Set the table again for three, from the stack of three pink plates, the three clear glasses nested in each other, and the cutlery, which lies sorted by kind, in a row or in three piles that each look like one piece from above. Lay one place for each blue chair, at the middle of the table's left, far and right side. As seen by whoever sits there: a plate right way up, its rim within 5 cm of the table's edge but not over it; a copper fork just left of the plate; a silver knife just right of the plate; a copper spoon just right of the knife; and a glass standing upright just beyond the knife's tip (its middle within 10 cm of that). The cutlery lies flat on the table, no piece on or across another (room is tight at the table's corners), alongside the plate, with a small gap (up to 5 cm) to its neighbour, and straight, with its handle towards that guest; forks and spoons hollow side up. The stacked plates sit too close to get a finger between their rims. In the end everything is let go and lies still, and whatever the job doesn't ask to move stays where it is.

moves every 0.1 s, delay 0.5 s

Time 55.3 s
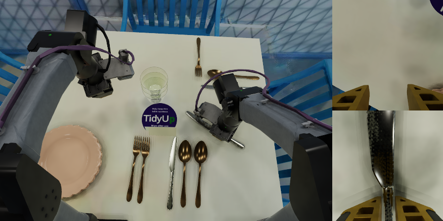C567 R544676302499600500557501582010 L453640329501597525535523409034

R505437493500515503509 L584473475492533482505
R510428490505526506505 L586486474490534481500
R521428478507539509500 L586502472488535482500
R525432470508548511500 L585509473487534483500
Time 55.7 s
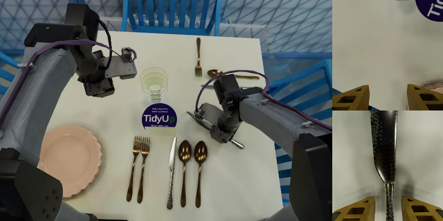C567 R545676300500600497557502582024 L458633327506597523528520406035

R528438462508552511500 L584516475488533484505
R529447455507553511500 L582521477488533484505
R529452453507553510500 L576531477488530486505
R529453454509553509500 L571538479488528487500
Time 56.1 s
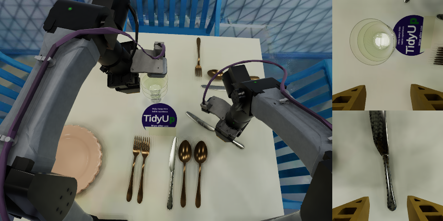C567 R548662300498600500567501574035 L483624323527595515500516401041

R528453456511552507500 L560542479488524489500
R529453458512550505500 L552542483490520491500
R526457464511544503500 L537531486492514493500
R525458471512539500500 L528520491494509494500
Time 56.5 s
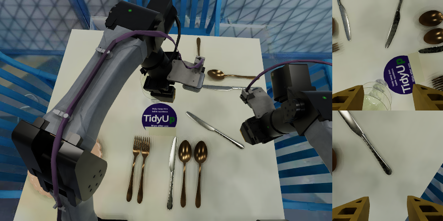C567 R561642292494598517595500532035 L508630318539592495469508405046

R518463482511527498500 L519507494496505493500
R513468488510518497500 L514500496497503493500
R507477493507511498500 L512499495497503494500
R504482495505507498500 L511499495497502495500
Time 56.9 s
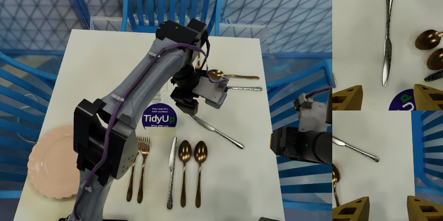C567 R572629280501595531598505482035 L525646314540588475448500414048

R502485496505505498500 L511499495497502495500
R502484497505504498500 L510500495497502495500
R502484497505504498500 L509500496497502496500
R502484498505504498500 L507501496498502497500
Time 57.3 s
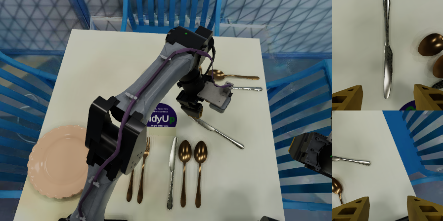C567 R578621275510592537591507458035 L528650313540587472445499417048

R501487498505503498500 L504500497
R501492498503502499500 L501500498
R500497499
hold
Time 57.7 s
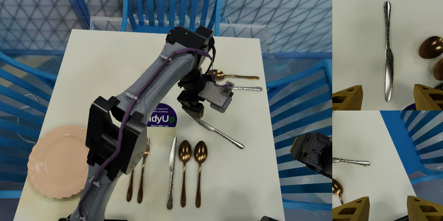C567 R578621275511592536590507456035 L529649312542586471444499417048

hold
hold
hold
hold
